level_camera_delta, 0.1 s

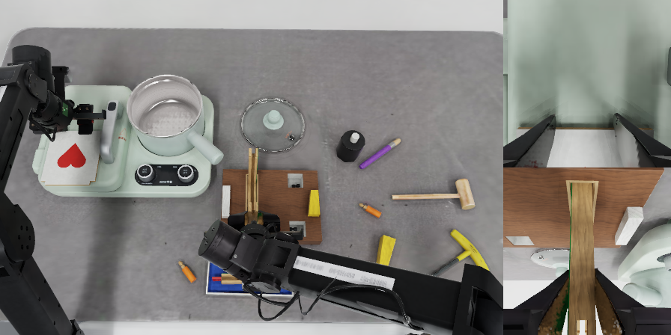R 21 732 256, 0 70 71, -100 1 0, 18. L -355 745 453, -1 96 30, 100 0 3, 44. Camera 849, 2 90 44, 100 -3 0

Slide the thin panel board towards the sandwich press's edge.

R500500500500500500482 L500504489497501500501
